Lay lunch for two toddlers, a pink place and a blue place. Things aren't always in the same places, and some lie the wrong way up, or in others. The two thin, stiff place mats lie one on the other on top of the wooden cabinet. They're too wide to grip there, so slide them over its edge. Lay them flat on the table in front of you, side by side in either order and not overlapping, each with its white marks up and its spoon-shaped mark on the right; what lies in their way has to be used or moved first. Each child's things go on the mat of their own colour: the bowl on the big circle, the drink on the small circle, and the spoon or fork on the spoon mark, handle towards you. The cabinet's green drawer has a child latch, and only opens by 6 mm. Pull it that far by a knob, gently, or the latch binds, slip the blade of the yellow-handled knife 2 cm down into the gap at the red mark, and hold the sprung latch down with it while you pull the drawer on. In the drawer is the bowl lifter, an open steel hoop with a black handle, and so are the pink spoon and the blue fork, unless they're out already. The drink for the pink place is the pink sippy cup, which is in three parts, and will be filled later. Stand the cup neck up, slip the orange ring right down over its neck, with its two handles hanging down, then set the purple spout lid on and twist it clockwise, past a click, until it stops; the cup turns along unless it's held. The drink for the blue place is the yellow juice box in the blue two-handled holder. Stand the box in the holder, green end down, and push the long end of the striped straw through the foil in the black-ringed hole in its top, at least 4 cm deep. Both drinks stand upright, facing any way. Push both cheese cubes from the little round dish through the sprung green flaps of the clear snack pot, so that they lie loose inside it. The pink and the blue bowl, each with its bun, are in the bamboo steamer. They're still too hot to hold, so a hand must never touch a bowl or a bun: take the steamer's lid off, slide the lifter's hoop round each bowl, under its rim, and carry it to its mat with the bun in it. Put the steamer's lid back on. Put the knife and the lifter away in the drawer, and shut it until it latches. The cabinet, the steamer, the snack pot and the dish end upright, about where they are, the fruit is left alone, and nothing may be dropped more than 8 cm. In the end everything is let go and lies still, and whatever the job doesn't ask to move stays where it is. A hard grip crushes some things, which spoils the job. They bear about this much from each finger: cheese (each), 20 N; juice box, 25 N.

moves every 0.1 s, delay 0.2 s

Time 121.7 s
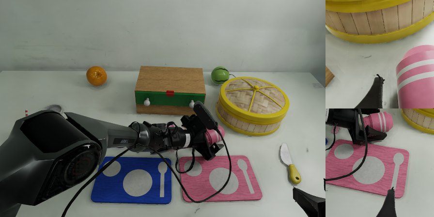C542 R567589297478557579597501526060 L540625358572550548546517413079

hold
hold
hold
L501501500500500499467
L501501500500500499467
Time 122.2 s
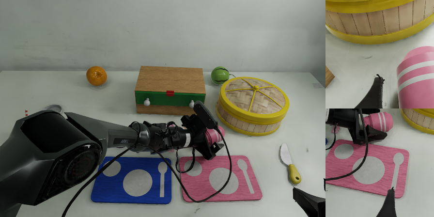C542 R567589297478557579597501526060 L541624358572550548546516413079

L500500500501501500481
L500499500501500499493
L500499500500500499493
L500499500500500499493
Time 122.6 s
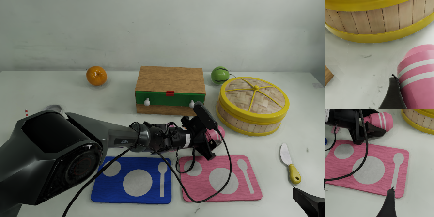C542 R567589297478557579597501526060 L541625358572550548546516413054

hold
hold
hold
hold
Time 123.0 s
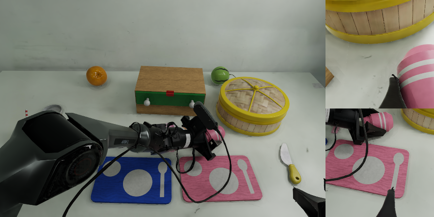C542 R567589297478557579597501526060 L541625358573550548546517413054

L498482498502501503460
L497464497504501506490
L494465493512504515490
L492473490518506523490
